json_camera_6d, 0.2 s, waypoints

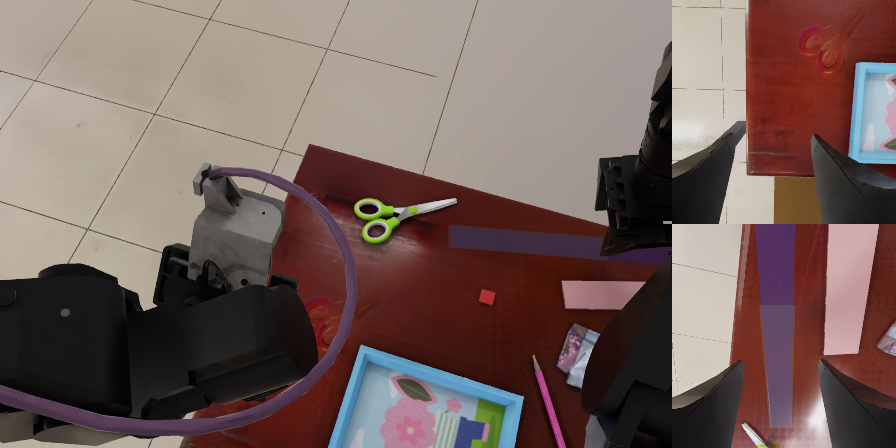R 315 3 711, 24 47 85, -9 88 -46, 56. L -90 98 560, 18 -18 97, 95 29 -12, 55. Camera 698, 0 -46 -89
{"right": {"position": [0.315, 0.003, 0.711], "rotation": [0.967, -0.032, -0.254, -0.093, 0.881, -0.464], "gripper": 0.056}, "left": {"position": [-0.090, 0.098, 0.560], "rotation": [0.254, -0.940, -0.227, 0.950, 0.286, -0.123], "gripper": 0.055}}

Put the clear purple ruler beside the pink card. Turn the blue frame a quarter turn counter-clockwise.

{"right": {"position": [0.305, -0.011, 0.685], "rotation": [0.970, -0.015, -0.242, -0.105, 0.873, -0.476], "gripper": 0.056}, "left": {"position": [-0.090, 0.099, 0.557], "rotation": [0.250, -0.943, -0.219, 0.949, 0.284, -0.136], "gripper": 0.056}}
